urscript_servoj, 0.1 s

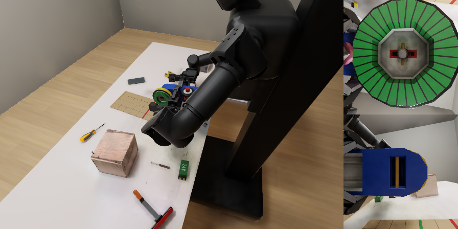R joints 0 -32 23 -89 -96 67 28, 253 -25 190, 3 100 1, -12 2 -99, 80. L joints -47 48 -99 -94 126 26 -38, 253 -20 196, -3 -100 1, 13 1 99, 92. Camera 57 743 851, 21 -65 -73, -95 -31 0
servoj([-0.0030, -0.5581, 0.3952, -1.5490, -1.6788, 1.1747, 0.4882]) # right
rq_move(63) # right
servoj([-0.8243, 0.8304, -1.7249, -1.6386, 2.2043, 0.4614, -0.6575]) # left
rq_move(36) # left

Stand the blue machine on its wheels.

rq_move(160) # right
servoj([-0.8258, 0.8374, -1.7265, -1.6389, 2.2008, 0.4602, -0.6503]) # left
rq_move(37) # left
